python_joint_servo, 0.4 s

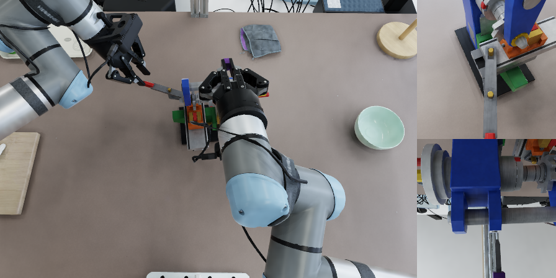R joints 18 -56 106 -69 37 240, 536 -62 313, 93 11 -35, -11 99 1, 13. L joints -53 -134 -69 -124 -144 43, 608 148 161, -13 -41 -90, -94 33 -1, 32. Camera 211 -16 774, 34 -2 -94, 0 -100 1
right.servo_j([0.322, -0.983, 1.846, -1.197, 0.647, 4.189])
right.gripper.move(0.013)
left.servo_j([-0.920, -2.347, -1.197, -2.164, -2.505, 0.757])
left.gripper.move(0.032)

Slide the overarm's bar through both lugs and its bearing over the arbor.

right.servo_j([0.321, -0.987, 1.831, -1.178, 0.647, 4.188])
right.gripper.move(0.000)
